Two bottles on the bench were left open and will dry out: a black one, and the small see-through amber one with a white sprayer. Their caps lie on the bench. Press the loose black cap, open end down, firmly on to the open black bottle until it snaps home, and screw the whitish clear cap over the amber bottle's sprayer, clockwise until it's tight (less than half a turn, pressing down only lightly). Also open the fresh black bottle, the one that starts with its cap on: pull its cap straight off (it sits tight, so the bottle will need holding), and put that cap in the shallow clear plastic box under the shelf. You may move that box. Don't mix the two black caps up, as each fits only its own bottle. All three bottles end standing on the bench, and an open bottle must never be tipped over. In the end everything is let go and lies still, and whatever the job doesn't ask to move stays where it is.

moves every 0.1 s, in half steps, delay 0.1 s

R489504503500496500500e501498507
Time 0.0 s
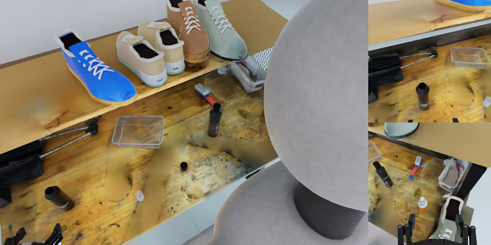C554 R608611381435558549560499580070e668616287 L421641279489557581599500513069e488607175

R459516512503484499500e506492526
R418534522505468498500e511484551
R380550522505456498500e514478576
R349562510506450501500e509472593
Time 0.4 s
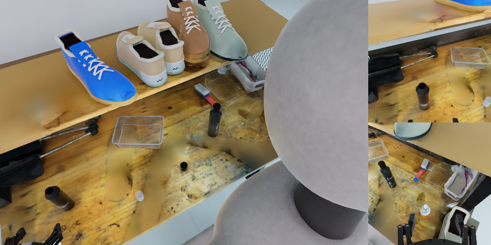C554 R594617385427557538543495590070e669613296 L421641279489557581599500513069e488607175

R329568493505448507500e505468602
R324574469501448512500e495466606
R334574450495452513500e488466607
R358568438492460514500e481470599
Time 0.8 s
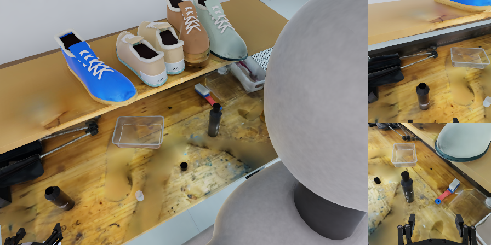C554 R556632380412548509507495600070e668607316 L421641279489557581599500513069e488607175

R386558437491470513500e479474582
R418546445490480510500e480480564
R452530463493488505500e486488540
R482514483497494501500e493494517
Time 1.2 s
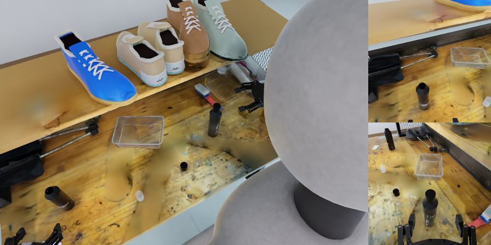C554 R542639372409542496495500600070e666603327 L421641279489557581599500513069e488607175

R496502495
hold
hold
hold
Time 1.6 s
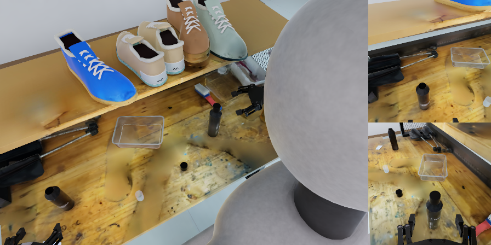C554 R541640371409542495494500600070e664602331 L421641279489557581599500513069e488607175

R490512502e495494513
R467542507e479484543
R445580505e460476574
R432604491e445480591
R437604478495498497500e441492584
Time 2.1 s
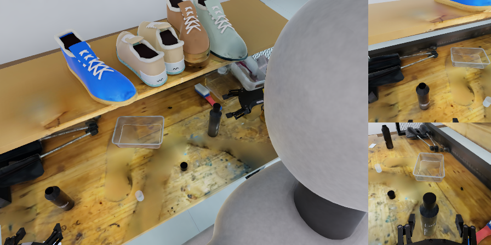C554 R530654373409541496495498600070e658599341 L421641279489557581599500513069e488607175

R458574477497496496500e456496558
R483534484e480500525
R497510496
hold
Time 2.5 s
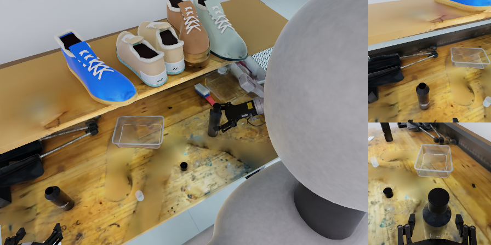C554 R526661371409542495494499600070e653599348 L421641279489557581599500513069e488607175

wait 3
L504504502501500498500e502504501
L517512511506502492500e504518502
L532524524515504485500e506536506
L549530540521508482500e509552509
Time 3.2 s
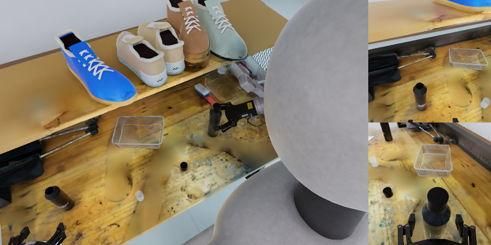C554 R526661371409542495494499600070e653599348 L426644283495553585599493511069e489612176

L564530554527510476500e509564514
L577526568530512473500e509574521
L589516579533516472500e508578527
L595502585536520471500e505578532
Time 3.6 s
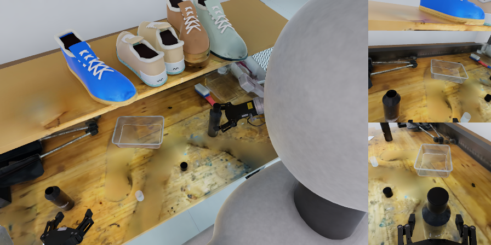C554 R526661371410542495494499600070e653599348 L440649294509536593597475500069e490623179

L596490583535520473500e503574538
L591482576532520478500e503566538
L583476565528518481500e500556534
L564476550521516486500e498542529
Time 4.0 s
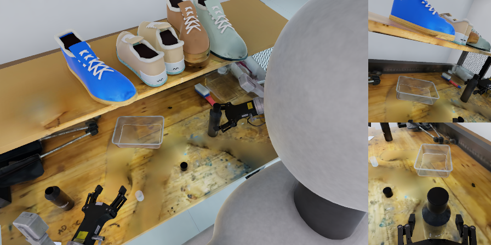C554 R526661371410542495494499600070e653599348 L458647309527513596590462480069e491636185

L540482531514510491500e499526520
L516490513506504497500e500512509
L504496502
hold
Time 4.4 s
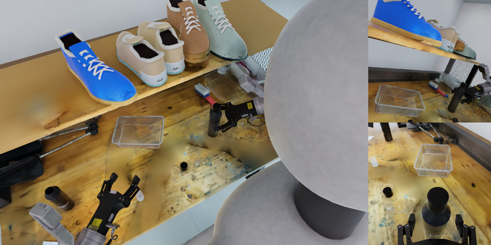C554 R526661371410542495494499600070e653599348 L463645313531506595588460474069e491640188

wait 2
L502502505e502506505
L510508519503502499500e500520516
L520516538506504501500e501540532
L532520558509508500500e498556551
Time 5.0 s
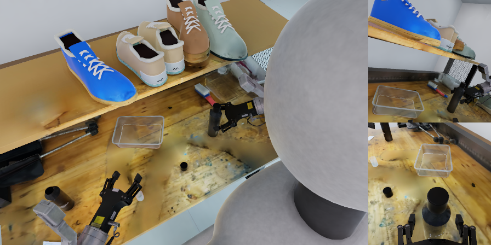C554 R526661371410542495494499600070e653599348 L465647317533505594587460472069e490645193

L551518579511512501500e495568570
L570512598514518503500e492572587
L590500612517522507500e488572603
L607486618517526511500e485564614
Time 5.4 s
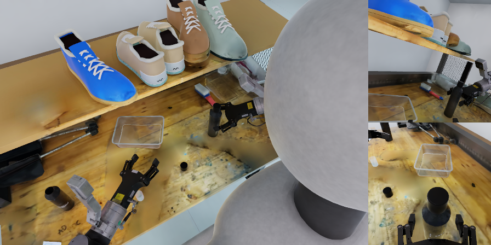C554 R526661371410542495494499600070e653599348 L479651335543499590585466459069e489657208

L623474618518530517500e481554621
L632464609519532519500e479542625
L634458594518532521500e480530618
L628458575516528525500e481518608
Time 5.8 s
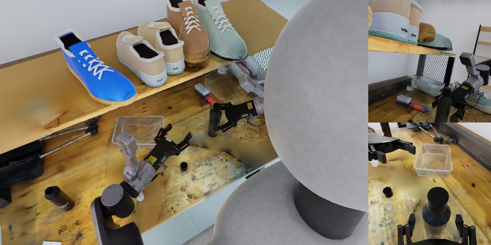C554 R526661371410542495494499600070e653599348 L508645358564497577576486437069e485666232

L610464557516524525500e483508591
L583472540513520518500e487502570
L551484523508512511500e493500544
L520492509503504506500e496500516
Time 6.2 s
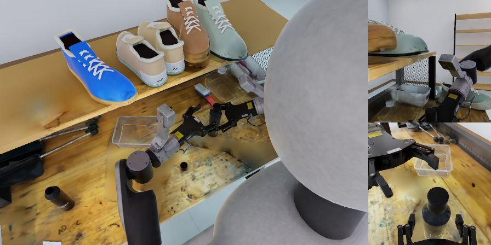C554 R526661371410542495494499600070e653599348 L522641365572500569569499428069e483668244

L505500503
hold
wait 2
L511506517e501500512
L533520545e503500533
